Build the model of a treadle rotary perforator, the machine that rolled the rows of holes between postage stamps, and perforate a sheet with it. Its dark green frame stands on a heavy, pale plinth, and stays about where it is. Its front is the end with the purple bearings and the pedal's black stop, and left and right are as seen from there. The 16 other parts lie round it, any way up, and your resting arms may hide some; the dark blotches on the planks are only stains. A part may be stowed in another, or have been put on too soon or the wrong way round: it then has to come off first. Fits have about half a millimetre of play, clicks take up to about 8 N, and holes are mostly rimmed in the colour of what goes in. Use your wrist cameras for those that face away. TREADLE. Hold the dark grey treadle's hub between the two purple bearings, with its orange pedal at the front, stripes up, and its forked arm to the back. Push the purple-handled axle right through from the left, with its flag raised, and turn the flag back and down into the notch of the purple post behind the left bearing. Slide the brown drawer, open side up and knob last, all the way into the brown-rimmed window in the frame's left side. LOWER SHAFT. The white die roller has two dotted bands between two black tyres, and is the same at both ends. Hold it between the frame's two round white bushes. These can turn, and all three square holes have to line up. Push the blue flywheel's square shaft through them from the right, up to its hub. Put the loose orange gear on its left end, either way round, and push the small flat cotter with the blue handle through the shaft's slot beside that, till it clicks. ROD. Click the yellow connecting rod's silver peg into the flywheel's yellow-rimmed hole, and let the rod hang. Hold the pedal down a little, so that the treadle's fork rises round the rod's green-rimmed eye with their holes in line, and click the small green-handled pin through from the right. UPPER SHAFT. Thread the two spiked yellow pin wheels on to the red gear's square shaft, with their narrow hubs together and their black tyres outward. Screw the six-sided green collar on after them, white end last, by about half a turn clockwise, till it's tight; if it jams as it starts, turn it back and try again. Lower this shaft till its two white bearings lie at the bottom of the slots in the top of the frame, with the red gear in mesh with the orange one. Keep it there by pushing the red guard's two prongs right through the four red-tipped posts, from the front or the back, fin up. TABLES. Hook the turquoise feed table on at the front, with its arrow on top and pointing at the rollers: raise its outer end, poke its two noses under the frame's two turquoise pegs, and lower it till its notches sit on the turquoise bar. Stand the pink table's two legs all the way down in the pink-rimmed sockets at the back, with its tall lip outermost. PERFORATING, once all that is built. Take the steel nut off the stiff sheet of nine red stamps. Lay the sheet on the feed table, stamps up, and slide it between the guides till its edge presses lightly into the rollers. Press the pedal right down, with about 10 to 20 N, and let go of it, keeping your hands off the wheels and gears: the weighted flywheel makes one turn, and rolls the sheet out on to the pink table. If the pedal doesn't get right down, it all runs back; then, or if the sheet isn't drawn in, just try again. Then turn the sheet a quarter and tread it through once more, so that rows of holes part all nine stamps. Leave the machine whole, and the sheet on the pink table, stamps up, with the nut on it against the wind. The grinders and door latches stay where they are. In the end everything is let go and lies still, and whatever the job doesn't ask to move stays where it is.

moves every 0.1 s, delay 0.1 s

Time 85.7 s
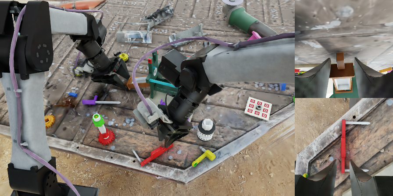C551 R501633311442572461446503584021 L469639376535593489534498594039

L501502498
L501501498
L501501498
L501501498
L501500498
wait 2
L501500500499500499460
L501500500499500499460
L501499500500500499482
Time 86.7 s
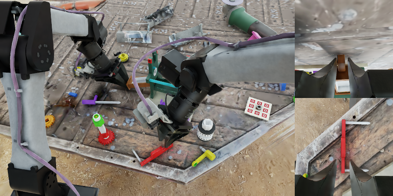C551 R501633311442572461446503584021 L470640376536593488534499594015

L501499501500500500489
L500499500500500500489
L500499501500500500489
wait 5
L501497503
L501495505502500501490
L502493507
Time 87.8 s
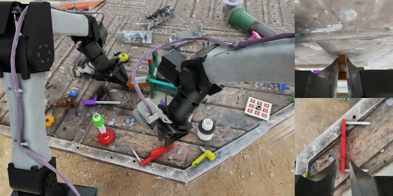C551 R501633311442572461446503584021 L470640376536593488534499594012

L502490509503501501490
L502490509503501501490
L503489509504504503490
L504488509505505505490
L504486509506505505490
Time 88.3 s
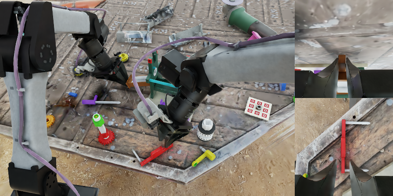C551 R501633311442572461446503584021 L470639376532594487536501593012

L505485508506503503490
L506484506505501502490
L506483506505500501490
L506480506505499500490
L505478507506499500490
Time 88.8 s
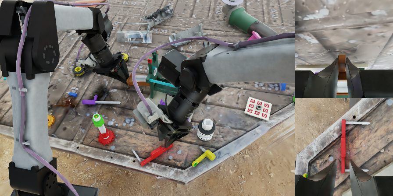C551 R501633311442572461446503584021 L470638377526596488540501592012

L503475508506499500490
L504475508507499500490
L504473508508499502490
L505471507508499503490
L505471507509498503490
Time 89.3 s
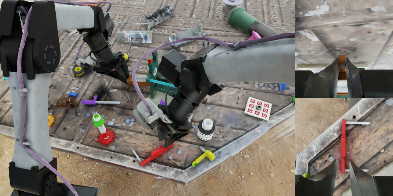C551 R501633311442572461446503584021 L470637377523597488540502591012

L506470506509498504490
L507469505509498504490
L508471505508498502490
L509470504508498502490
L511469503508498502490
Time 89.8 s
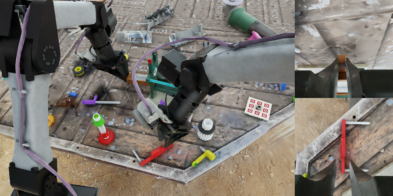C551 R501633311442572461446503584021 L469634378515599491541502591012

L511470503508498501490
L513471502507498501490
L515471501507498500490
L515472501507498499490
L517472500506498498490
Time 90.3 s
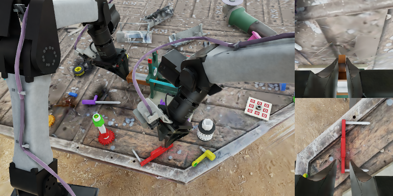C551 R501633311442572461446503584021 L469632378507600494541502591011

L519473500506498497490
L519473500506498497490
L520474499506498496490
L500500500500500500490
L500500500500500500490
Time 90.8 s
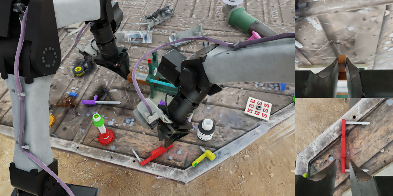C551 R501633311442572461446503584021 L470631378503600496540502591011

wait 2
L502497500
L503494499502500499490
L504491498
L505489497503500499490
L507487496504500499490
L508484495504500499490
L509482494505500499490
L510480493505500499490
L508478494506500498490
L505476495506500498490
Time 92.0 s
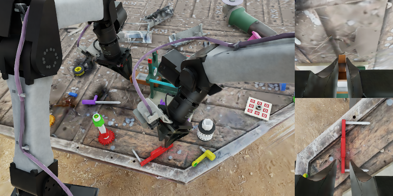C551 R501633311442572461446503584021 L473631376503600497541502591012

L503475496506500498490
L504475496506501498490
L506476496506501498490
L509476495506501497490
L510477494505501497490
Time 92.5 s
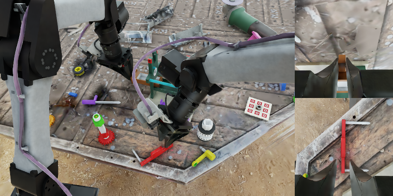C551 R501633311442572461446503584021 L473630376501600498540501592012

L510477494505501497490
L511477494505501496490
L511477494505501496490
L510477494505501496490
L511478493504501496490
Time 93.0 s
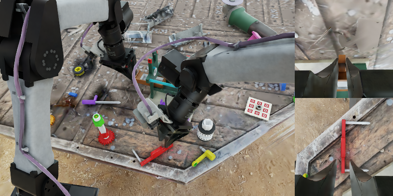C551 R501633311442572461446503584021 L476630375501600498540501592012

L511478493504501496490
L511478493504501496490
L511478494505501496490
L511478494505501496490
L510478493504501496490
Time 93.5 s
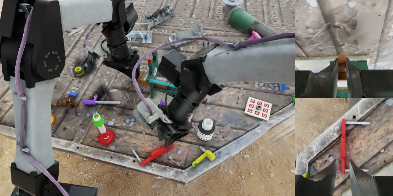C551 R501633311442572461446503584021 L479630373501600499540501592012

L510478493504501496490
L510478494504501496490
L511478494504501496490
L511478494504501496490
L511476496505501496490
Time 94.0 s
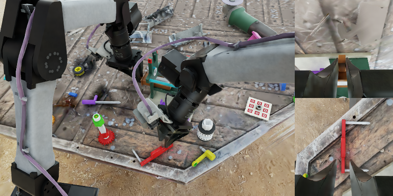C551 R501633311442572461446503584021 L482630372501600499540501592012

L510474499506501496490
L509472501507502495490
L509470504507502495490
L510468505508501495490
L510467506508501495490
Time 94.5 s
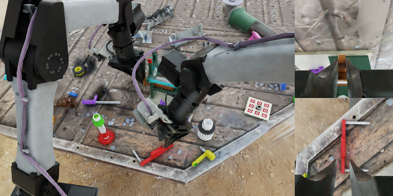C551 R501633311442572461446503584021 L483629371501600499540501592012

L510471505507502495490
L511474505507502494490
L512477504506502494490
L512480502504502495490
L513482501503502495490
L514485502504502495490
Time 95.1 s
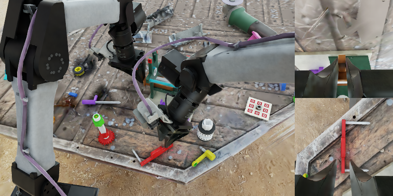C551 R501633311442572461446503584021 L483629371500600499540501592012

L516485501503502495490
L517485499503502495490
L518485497502502495490
L518485495501502495490
L516485496501501495490
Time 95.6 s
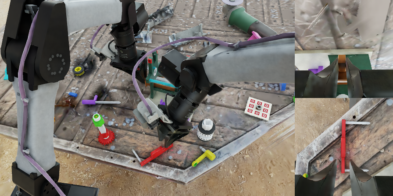C551 R501633311442572461446503584021 L485629371499600499539501592012

L515485497501502495490
L516485497502502495490
L517485496502502495490
L518485496502502495490
L518485496502502495490
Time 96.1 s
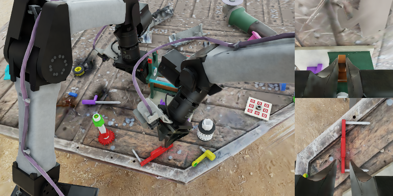C551 R501633311442572461446503584021 L487629370499600499539501592012

L518486496502502495490
L515488495501502495490
L514491494500502495490
L513493492500503495490
L512496491499503495490
L512496490499503496490
L512496490498503496490
L512496490498503496490
L512496490499503496490
L512496491499503496490
L512496490499503496490
L511496490499503496490
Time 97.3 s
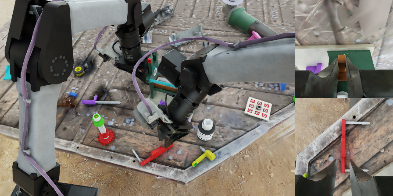C551 R501633311442572461446503584021 L488629369498600499539501592012

L511496490498502496490
L511496490498502496490
L504492500500500497490
L496489510502498498490
L499494506502499499514
L502499500501501499512
R504486506504503497522 L500483506504499497510
R507472513508505494522 L493468513507498498500
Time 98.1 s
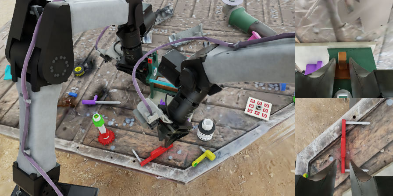C551 R501633311443572460446503584026 L489629368500600499539501592023

R517462517512508486534 L492460514507497498500
R524454521515511481522 L493454514508498497500
R534457521517514475525 L494458513508498497500
R539463521518515472514 L494461511508498497500
R540476519518515470508 L495481506505499499500
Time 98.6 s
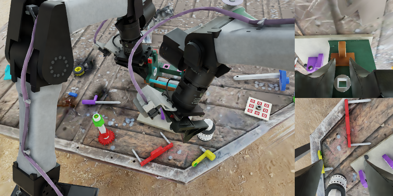C551 R511620315458587472456508589074 L490622369500600499539501592023

R539485518517514469500 L497499501502500501500
R542493514517513469500 L494501503
R544497512517513470500 L491501502501499503500
R533502512515510478500 L491501503502499503500
R523505510513508485500 L491501503502499503500
